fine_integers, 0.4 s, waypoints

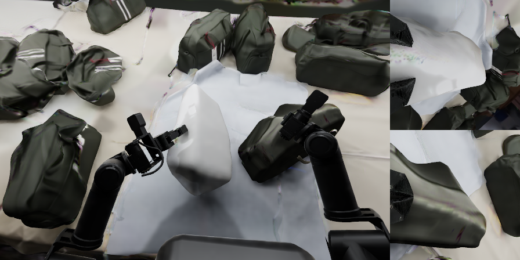R 608 -339 277, 55 -42 -73, -62 -79 -2, 0. L 519 138 280, 76 -37 -53, 9 -76 65, 43. Camera 143 36 957, 49 6 -87, 11 -99 0
60756,-33937,27685,25722,-8958,10343,0,51946,13797,28018,22777,4854,10142,4337

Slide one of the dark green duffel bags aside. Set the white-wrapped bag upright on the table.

60328,-33168,28556,25959,-8817,10108,4000,52549,13472,29153,23581,4529,10614,4
